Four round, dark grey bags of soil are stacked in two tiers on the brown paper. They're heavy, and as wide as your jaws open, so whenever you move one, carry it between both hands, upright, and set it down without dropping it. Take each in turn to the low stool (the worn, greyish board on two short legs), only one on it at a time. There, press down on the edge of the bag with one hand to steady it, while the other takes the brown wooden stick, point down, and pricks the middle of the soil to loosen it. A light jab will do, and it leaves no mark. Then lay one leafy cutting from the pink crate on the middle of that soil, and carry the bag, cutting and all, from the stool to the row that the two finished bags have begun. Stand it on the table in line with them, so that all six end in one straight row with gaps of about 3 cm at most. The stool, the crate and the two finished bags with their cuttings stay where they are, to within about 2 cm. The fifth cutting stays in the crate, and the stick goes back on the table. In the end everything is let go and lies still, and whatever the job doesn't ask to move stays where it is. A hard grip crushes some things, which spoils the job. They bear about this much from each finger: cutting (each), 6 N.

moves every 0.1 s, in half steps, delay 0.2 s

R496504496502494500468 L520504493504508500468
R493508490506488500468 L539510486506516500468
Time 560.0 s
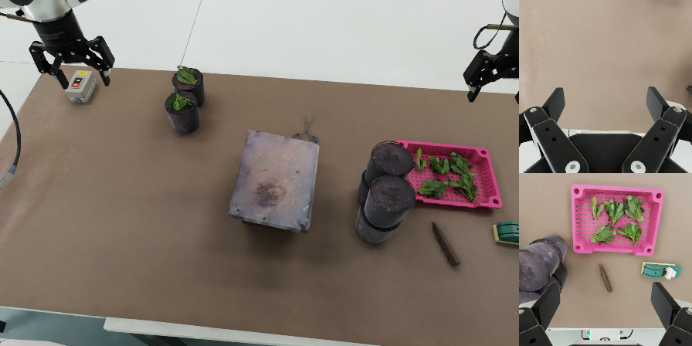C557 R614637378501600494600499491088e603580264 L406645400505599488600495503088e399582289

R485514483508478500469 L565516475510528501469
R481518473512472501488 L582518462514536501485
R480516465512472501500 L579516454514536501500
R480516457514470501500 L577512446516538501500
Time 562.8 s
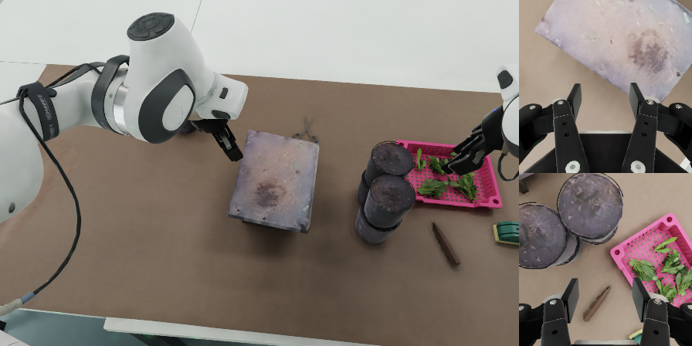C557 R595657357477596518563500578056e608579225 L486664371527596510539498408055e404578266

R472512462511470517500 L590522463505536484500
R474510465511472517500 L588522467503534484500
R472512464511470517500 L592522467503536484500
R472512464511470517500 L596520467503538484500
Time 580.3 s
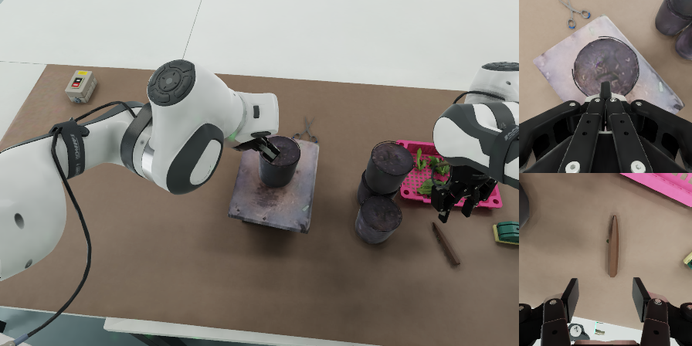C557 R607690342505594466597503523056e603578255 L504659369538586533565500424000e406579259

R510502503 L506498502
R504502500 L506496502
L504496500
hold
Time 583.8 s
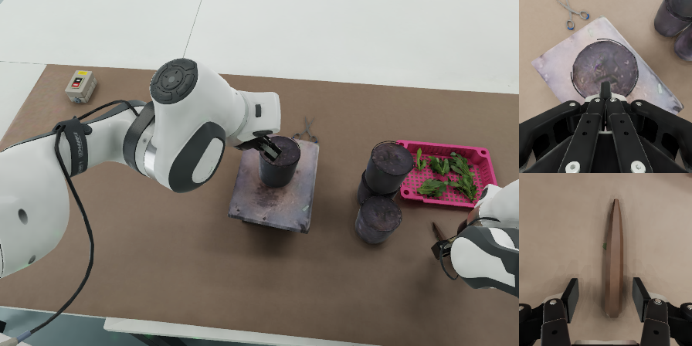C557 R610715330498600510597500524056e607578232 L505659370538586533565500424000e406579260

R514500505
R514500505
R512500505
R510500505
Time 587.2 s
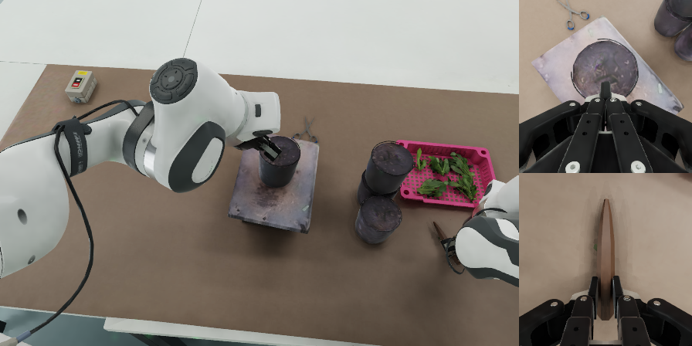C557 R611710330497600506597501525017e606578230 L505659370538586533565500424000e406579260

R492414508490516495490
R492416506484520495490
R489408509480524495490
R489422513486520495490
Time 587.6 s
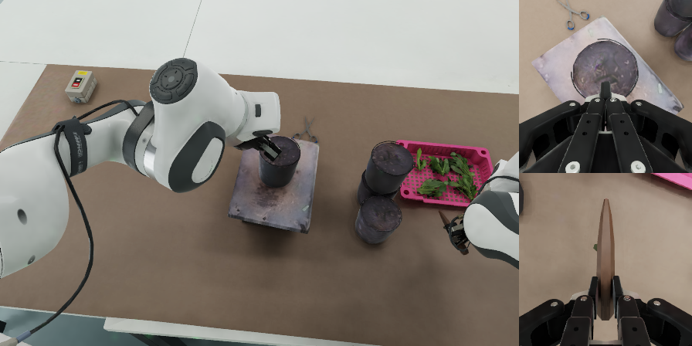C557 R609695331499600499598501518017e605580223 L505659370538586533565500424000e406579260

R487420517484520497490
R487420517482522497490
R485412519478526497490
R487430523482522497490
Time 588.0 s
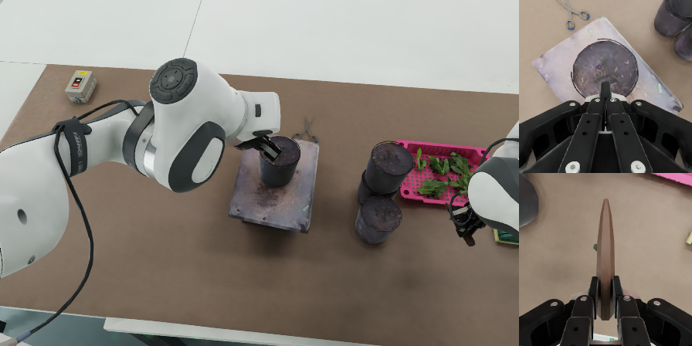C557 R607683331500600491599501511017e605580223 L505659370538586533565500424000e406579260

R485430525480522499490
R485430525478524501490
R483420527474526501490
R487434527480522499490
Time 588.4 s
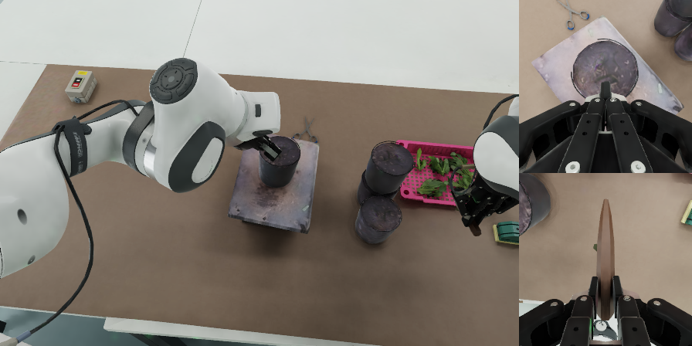C557 R604670330499598480600501500017e604579227 L505659370538586533565500424000e406579260

R478434533478522501490
R470434534476526501490
R464428534474528503490
R454430544472528502490
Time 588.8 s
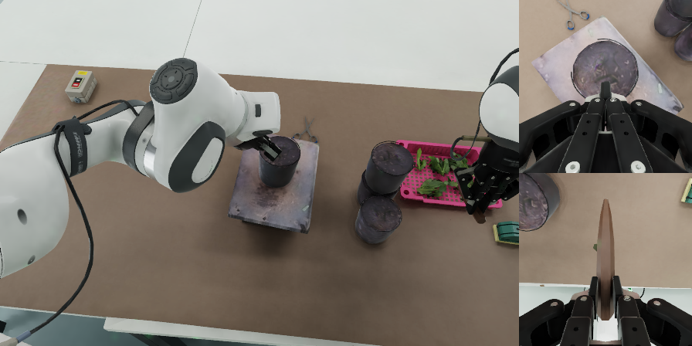C557 R601660331496595470600501492017e603578234 L505659370538586533565500424000e406579260

R443436549472530504490
R445448549472528502490
R437460553472528504490
R429468556472528504490
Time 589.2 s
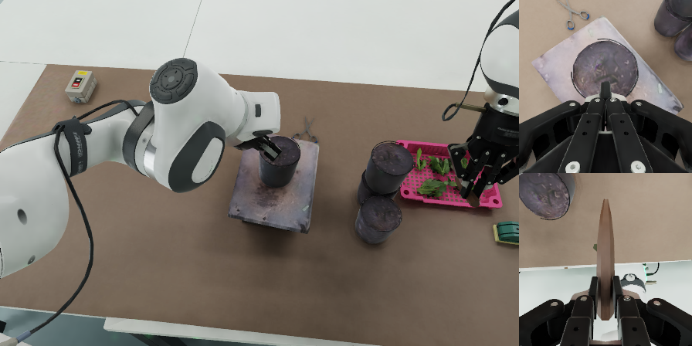C557 R592648334488590457597502477017e602578247 L505659370538586533565500424000e406579260

R423474556472528504490
R419480558474526505490
R415486558474526507490
R413490557474526507490
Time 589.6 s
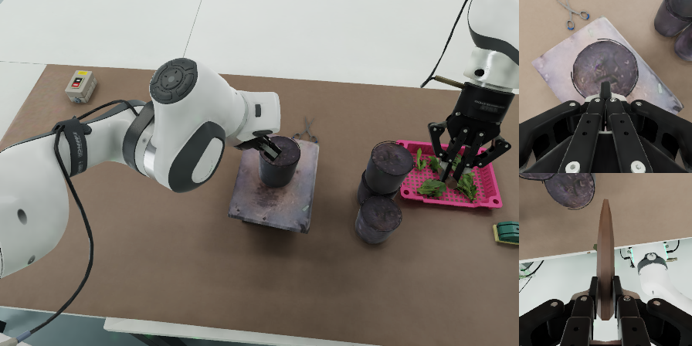C557 R582643338480583448594502467017e601579258 L505659370538586533565500424000e406579260

R433496549480520503490
R433496549480520503490
R425494548480522505490
R413492549478524507490
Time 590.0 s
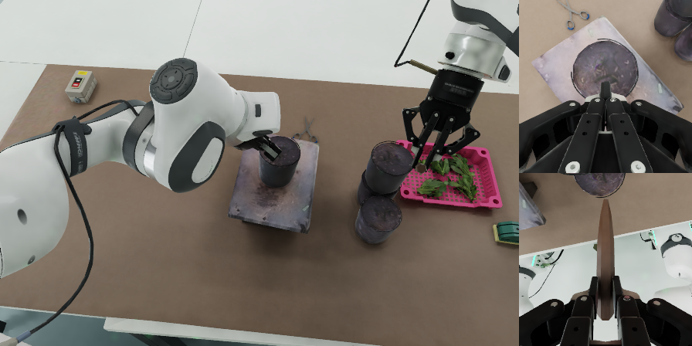C557 R569641345469575441590502456017e600583271 L505659370538586533565500424000e406579260

R432496544482520505490
R430498544482518505490
R423498546480520505490
R413496549478522507490
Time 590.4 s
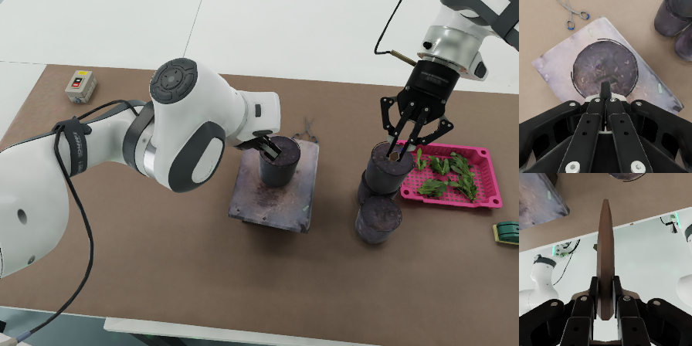C557 R557639349459567438585503447017e599586278 L505659370538586533565500424000e406579260

R432500542482518505490
R430502544482518507490
R423500546482522507490
R413498549479524509490
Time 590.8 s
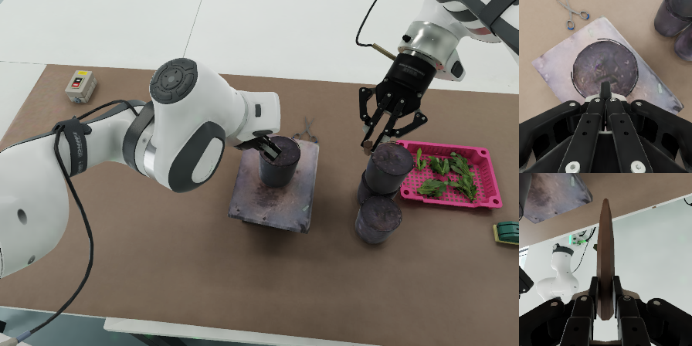C557 R546638354450559436580503440017e598589284 L505659370538586533565500424000e406579260

R428502544484520505490
R423506546484520507490 L500512500
R417504550483522509490 L500522500
R407502555481526511490 L500530500
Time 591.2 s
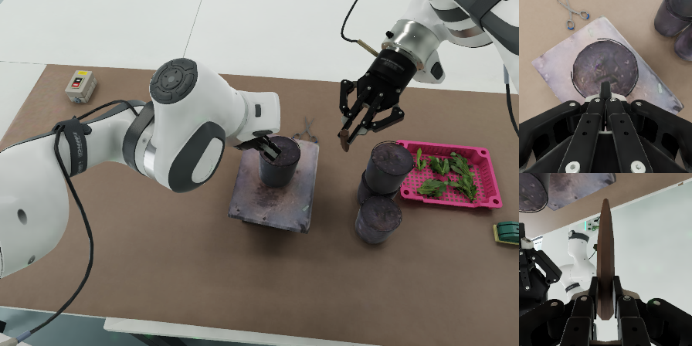C557 R535636358441549436574502433017e597592288 L504659370538586533565500424000e406579260

R425506546486520507490 L504526502
R423508546486520507490 L508524506
R417504550483522511490 L512524507
R407502553481526513490 L514526509
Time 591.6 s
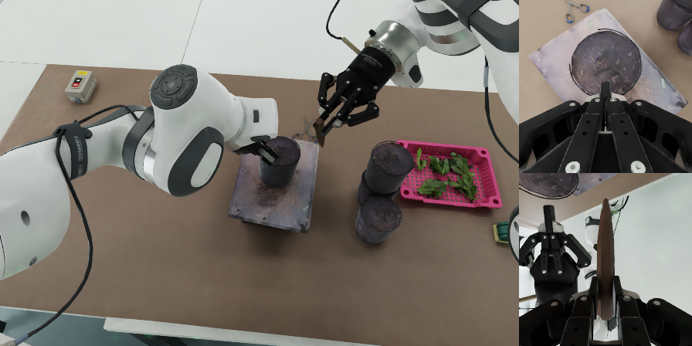C557 R524635363432540439568502426017e596595292 L503663369537587532565500424000e406579260

R426506544483520509490 L516524509
R432524540486518507490 L518528509
R432536538486518507490 L520530509
R446554533488516505490 L521526511
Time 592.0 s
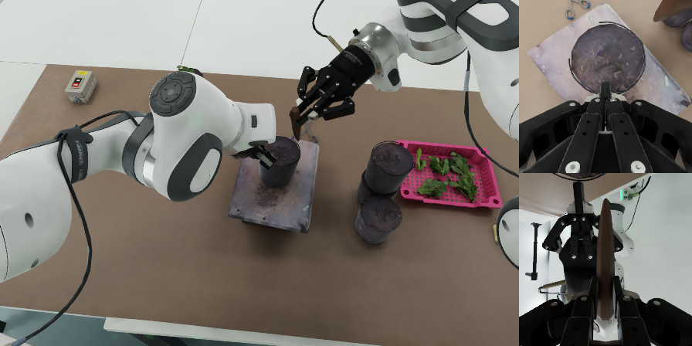C557 R513634368424530443561503421017e594597294 L502665368537587532566500425000e406579260

R463566522490512501490 L523522511
R479562515492510500490 L523518511
R487556511496508500490 L523518511
R489550509498506500490 L523518511
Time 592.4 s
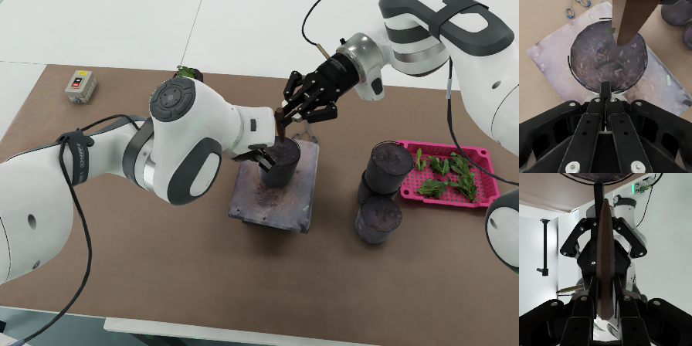C557 R508640370421526445557501418017e593599296 L502666368537587533566501425000e406579260

R492546508 L523518511
R492542508 L522518509
R492542508 L516518507
R492542508 L512516503
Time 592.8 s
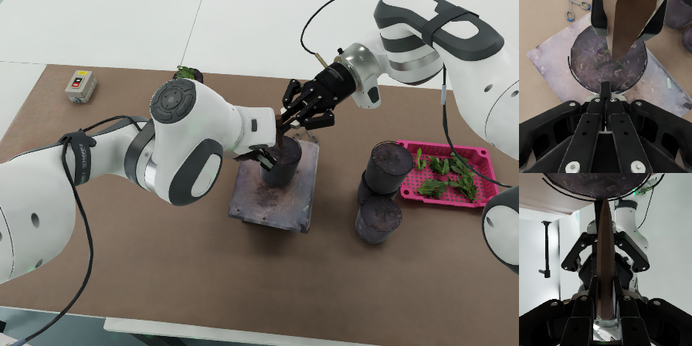C557 R508644371420525445557500418017e593600297 L503667369538586534566501425000e407579261

R492542508 L508516500
R492542508 L508516500
R492540508 L508514500
R492534508 L508514500
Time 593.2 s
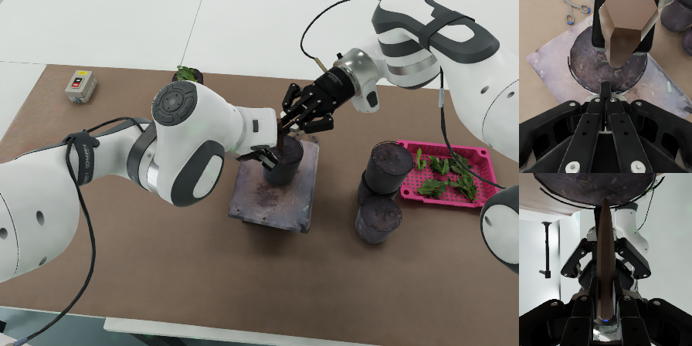C557 R508646371420525445557500418017e593600298 L504667370539586535566501425000e407579262

R492530508 L508514500
R492526508 L508514500
R492524508 L508514500
R492522506 L508514500
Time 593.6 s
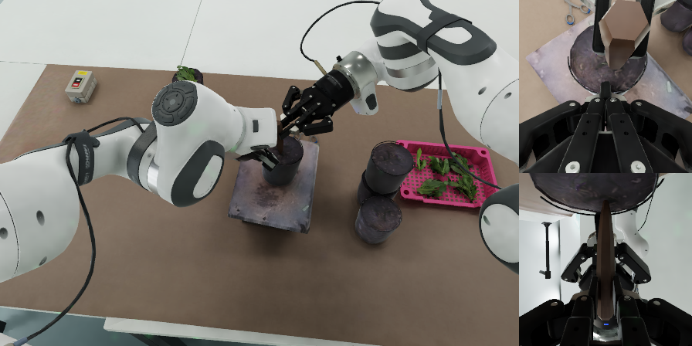C557 R507648371420524446556500417017e593601298 L504667370539586535566501425000e407579262

R494518504 L508514500
R496518504 L508514500
R496518504 L508514500
R496518504 L508514500
R496518504 L508514500
R496518504 L508514500
R496518504 L508514500
R496518504 L508514500
R496518504 L508514500
R496518504 L508514500
R496500504 L508514500
R496482504 L508514500
R497470510 L508514500
R501458518 L508514500
R503472522 L508514500
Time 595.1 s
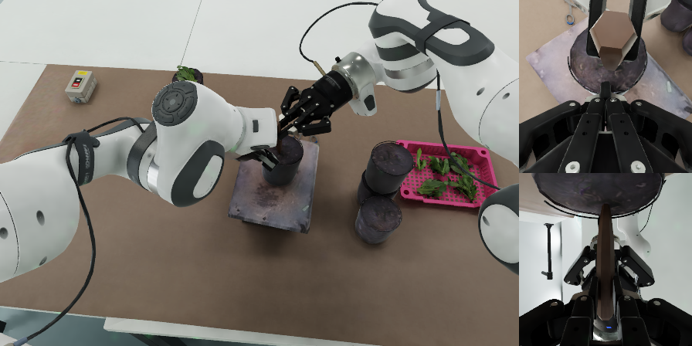C557 R507649371419525446556500417017e593601298 L504667370539586535566501425000e407579262

R505490522 L508514500
R505512518 L506514500
R505528514 L508514500
R505520512 L508514500
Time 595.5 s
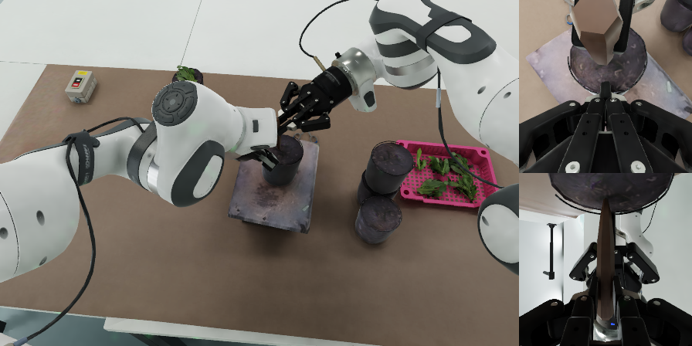C557 R506648373419526448555502416017e593601298 L504667370539586535566501424000e407579262

R507516510 L508514500
R507490510 L508514500
R507466510 L506514500
R520440505500496494490 L508514500
R532416500500494492490 L508514500
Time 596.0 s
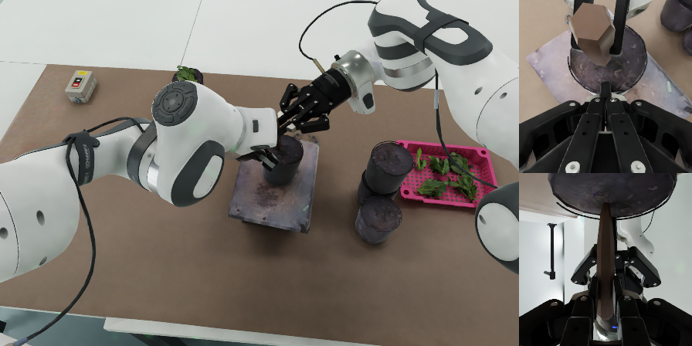C557 R506649374419525447555501416017e593602299 L504667370539586535566501424000e407579262

R538410492501492490490 L508514500
R565432477505486484490 L504504498
R588458465509480478490 L500494494
R602476457509478474490 L498486492
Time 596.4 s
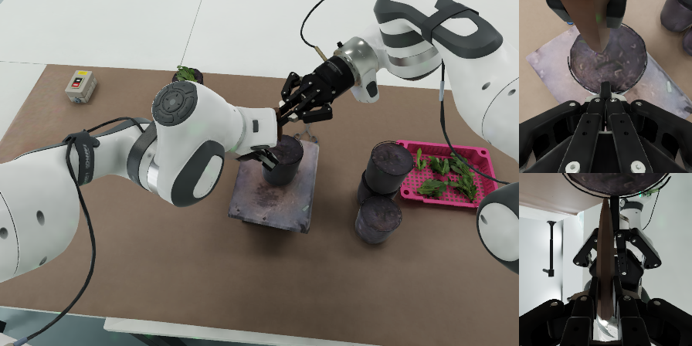C557 R508640374420528446557503418017e593601298 L504667370539586535566501424000e407579262

R586480465507482480490 L496484492
R588484463511482483490 L493474490494504502540
R594490459513480481490 L487466487494506502540
R605490454515476479490 L483456485494506502540
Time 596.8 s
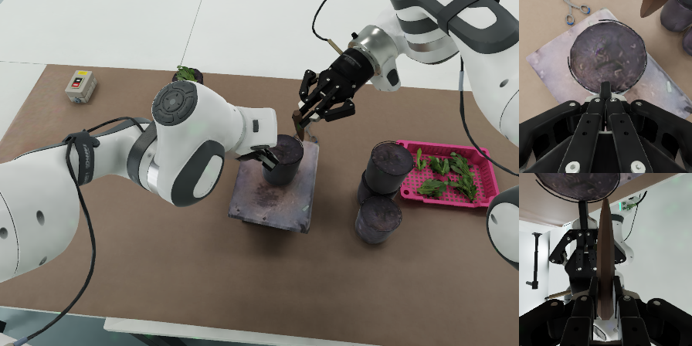C557 R518639370428537442563501422017e595599297 L504667370539586535565501424001e407579262

R586486461513482483490 L485456485496504500540
R588484459513482483490 L483460489496510498530
R595486455515480483490 L480468491496518496518
R607488450517478481490 L478474495496522496506
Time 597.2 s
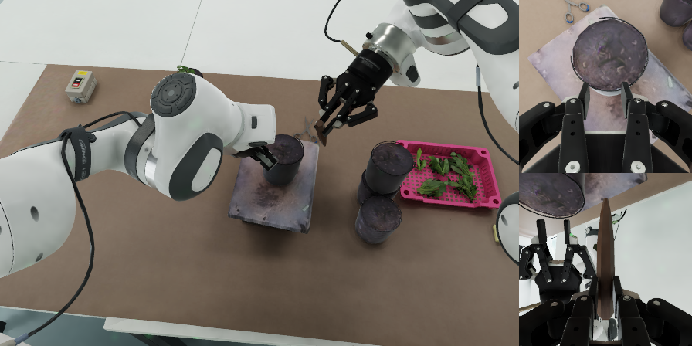C557 R529641365436546438570501429017e596597294 L502666370538587532563502422043e406579262

R588486457513482485490 L482474495496518496500
R591486453513482485490 L486480495496520496500
R595488449513482485490 L488484495496524496500
R605492444515480483490 L488488499494530496500
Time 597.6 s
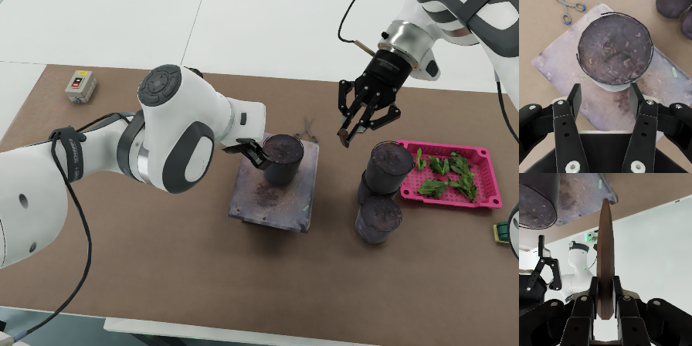C557 R541641361447557437578502437017e597594290 L499666371540587528553503416055e405578262

R589488451513484487490 L492488502494524496500
R591486447513484487490 L496488506494524494500
R595488443515484485490 L502490508494526494500
R605490440517482485490 L501492510494530494500
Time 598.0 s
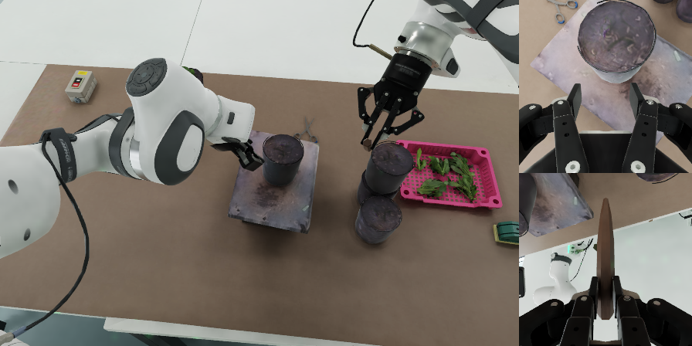C557 R552643357457566438583502445017e598590285 L495667372543588523542503409055e404578264

R587488449515486487490 L505490510494524492500
R587488449517486489490 L505490512494524492500
R591492449519486487490 L505490512494526492500
R601496445521484487490 L503490514494530492500
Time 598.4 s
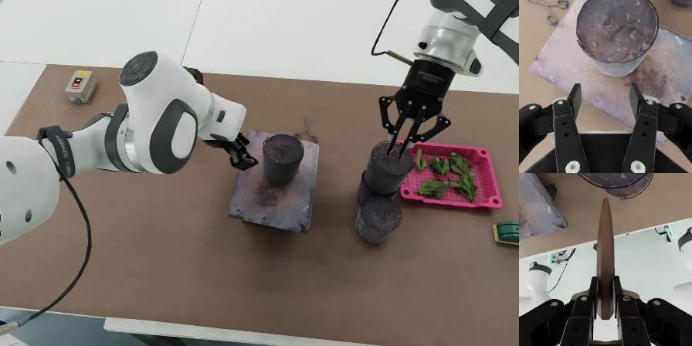C557 R563643352466572439588501453017e599587279 L493669373545588517531503405055e404578266

R585494452517488489490 L505484512494524492500
R587496451519488489490 L505486514494526492500
R591500449521484489490 L505486514494528492500
R601506445525482487490 L503488516494532492500
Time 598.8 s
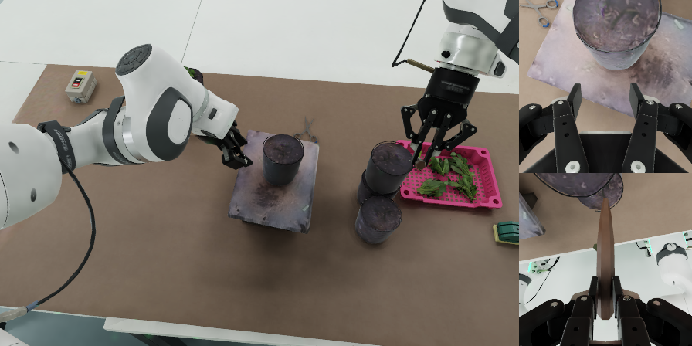C557 R574644347475579444592501461017e600583271 L491672375546588511518503402055e405579270

R577500452519488491490 L507484514494524492500
R575510452521488491490 L507484516495526490500
R581522452524484491490 L505486518495530490500
R583530454525482489490 L501486518495530490500
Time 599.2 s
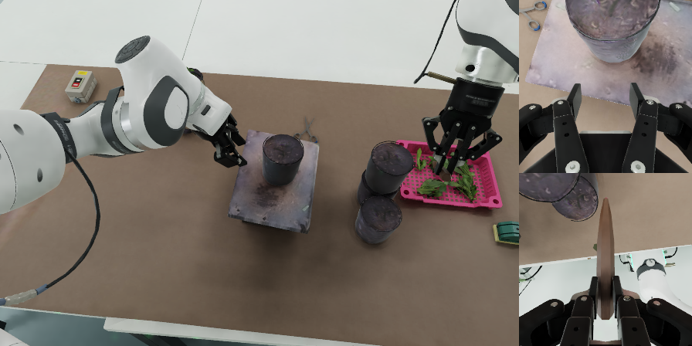C557 R585647342484585451596502471017e601580260 L489675377546589503502502400055e406579275

R579542452526482491490 L499488524495532490500
R575552452528480492490 L497488524495532490500
R568554456528482492490 L499486524495530490500
R560562457528482492490 L501482522497524490500
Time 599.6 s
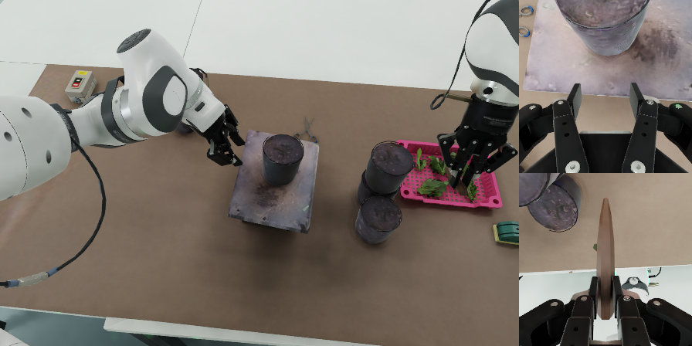C557 R593653340490591459598502481017e602578250 L487677378546589495487501401055e407580279

R552568461528482494490 L503480518496520492500
R550574465528482494490 L503478514496518492500
R542552468520488495490 L505474512496512492500
R540552472520488495490 L503472510496508492500
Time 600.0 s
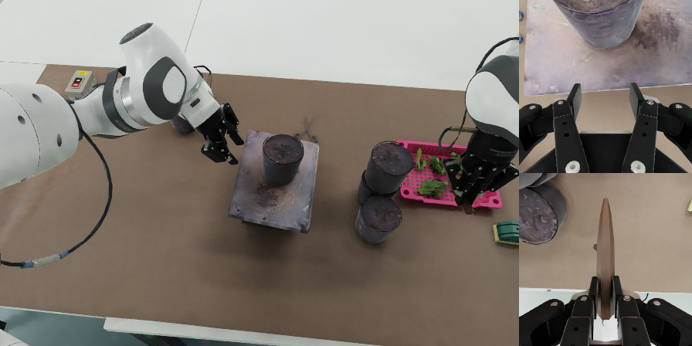C557 R599665337496596472600502493017e602577239 L486679380545588489475501403055e409582284

R539556476522486495490 L504470508496504492500
R543566478526484495490 L504468506496502494500
R539550478522488497490 L504468504496502494500
R537552476522488497490 L504468504496502494500
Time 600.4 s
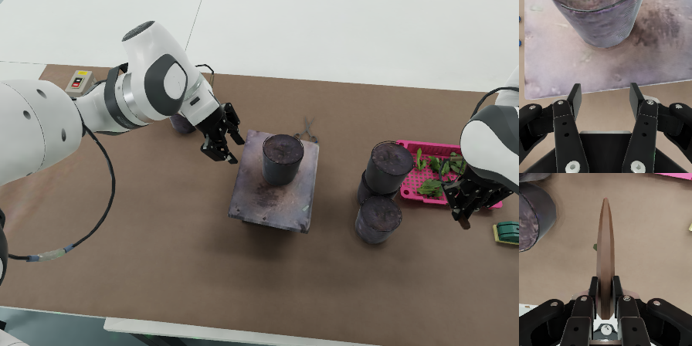C557 R603679335499599483600502504017e603578232 L486680381545588487471501404055e409582286

R539554478524486499490 L504474504496500494500
R541564480526482499490 L504482504498500494500
R537546480520488499490 L504492500
R535550480520488499490 L504498498
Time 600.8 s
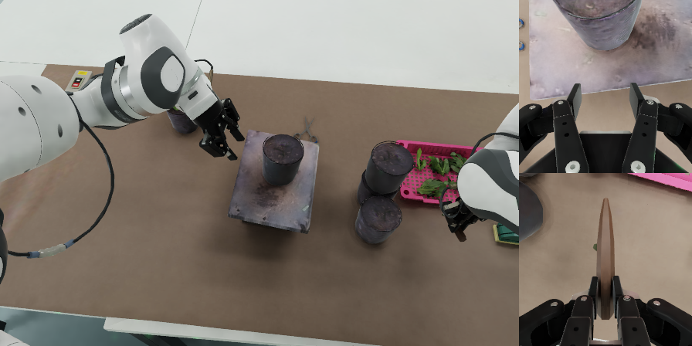C557 R606691334499600494599502513017e604579228 L486676382547587486471500404055e409582286

R535550484522488499490 L502502496
R535554486522486499490 L502502498
R531540486518490499490
R527532487512494499490
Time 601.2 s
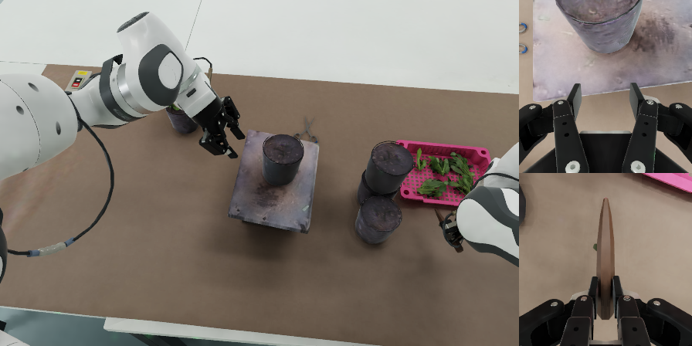C557 R608702332498600503598502522017e605579226 L486675382548587486471500404055e409582286

R522526493508498498490
R522522499506500498490
R522520501
R520520503
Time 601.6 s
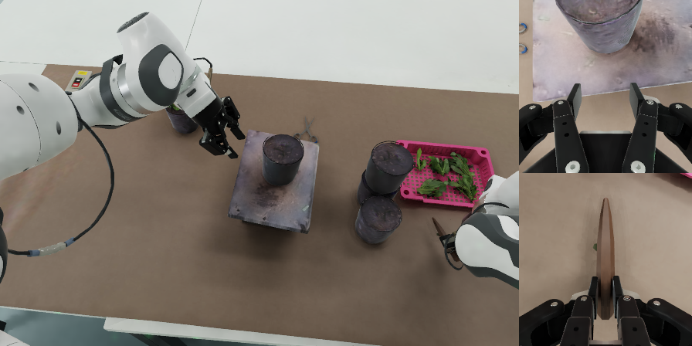C557 R609708331497600508597501525017e605579226 L486676382548587485471500404055e409582286

R520518505502502498490
R518516507
R518514507
R516514505
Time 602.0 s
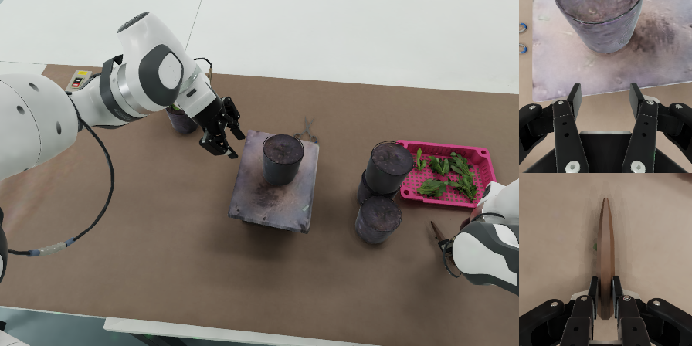C557 R610712330497599510597501526017e606578229 L486676382548587485471500404055e409582286

R516512507
R514506507
R514500507
R514496507
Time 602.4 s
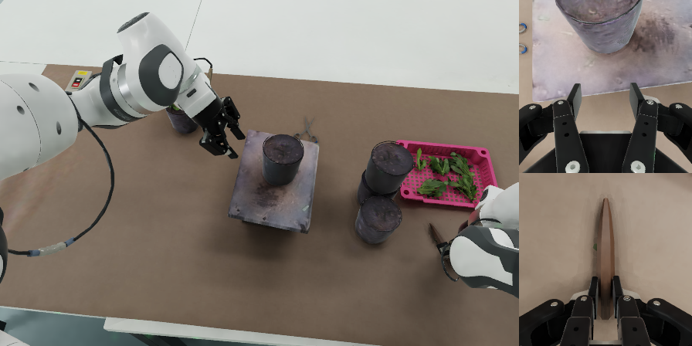C557 R610715330497599510597500526017e606578232 L486676382548587485471500404055e409582286

R514496505
R514496505
R512496505
R510496505
R506496506
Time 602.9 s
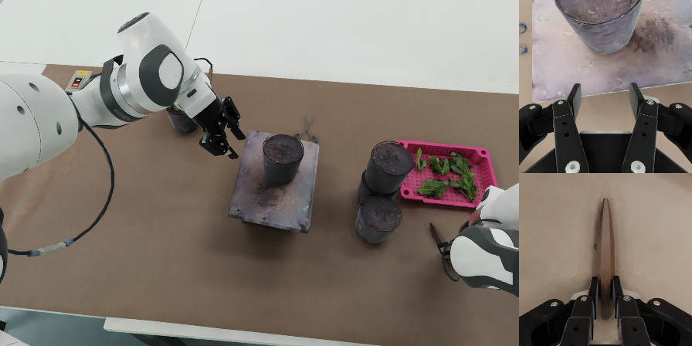C557 R611715330497599510597500525017e606578232 L487676382548587485471500404055e409582286

R502496506
R500498504
hold
hold
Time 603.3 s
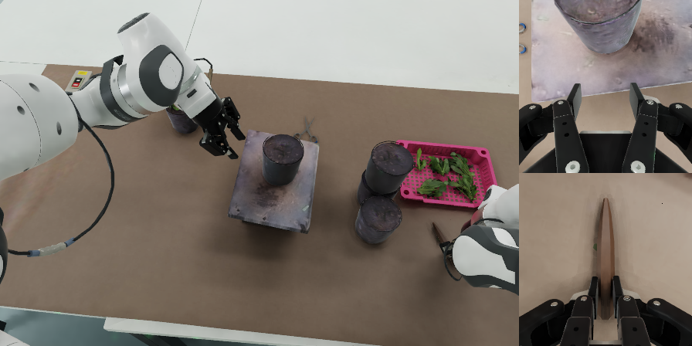C557 R612715331497599511597500525017e606578232 L486676382548587485471500404055e409582286

hold
hold
hold
hold
R498498500500500500519
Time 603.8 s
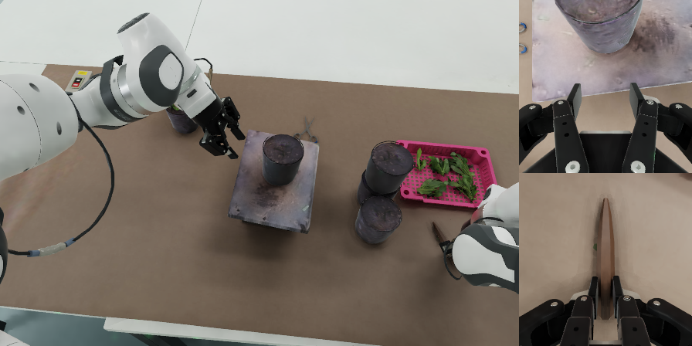C557 R612715331497599510597500525017e606578233 L486676382548587485471500404055e409582286

R498498500500500500519
R498498500500500500519
R500498500500500500509
hold
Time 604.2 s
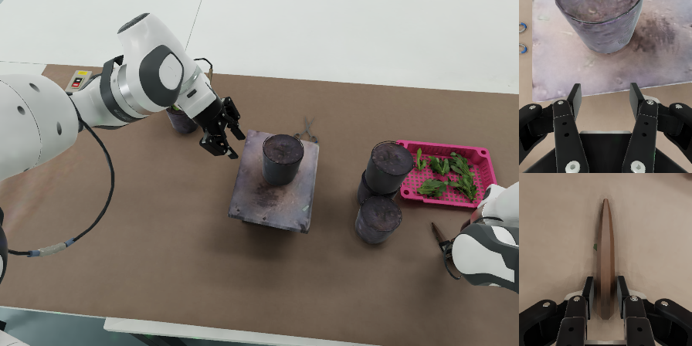C557 R612715331497599510597500525031e606578233 L487676382548587486471500404055e409582286

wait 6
R500476500
R500452500
R499422516500502500500
R498398532500504500500
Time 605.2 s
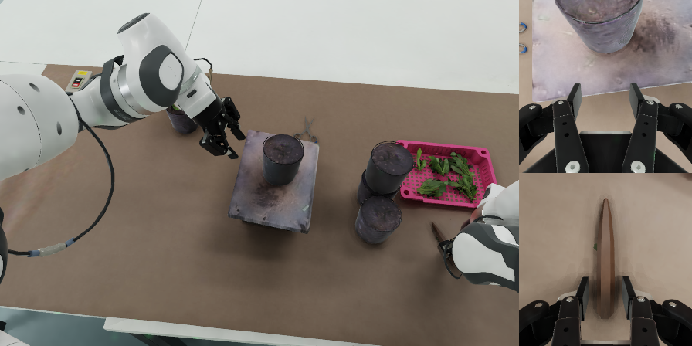C557 R612714331497600509597500525036e606578232 L487676382548587486471500404055e409582286

R497392564500508500500
R495396590498512500500
R495430602498512500500
R490464608494510500500
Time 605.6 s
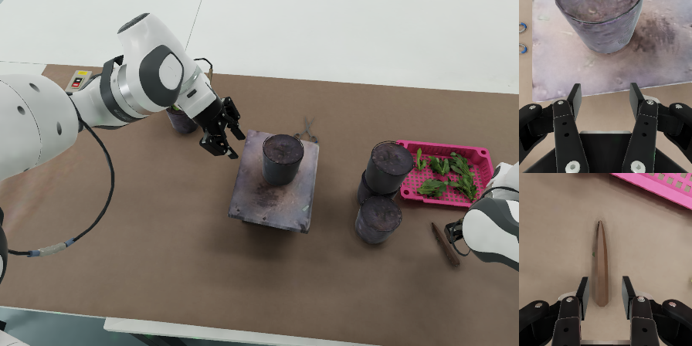C557 R613698338498600509598500522036e606578229 L487676382548587486471500404055e409582286

R488496610492508502500
R488516581492506504500
R488522583492506504500
R485522587492508504500
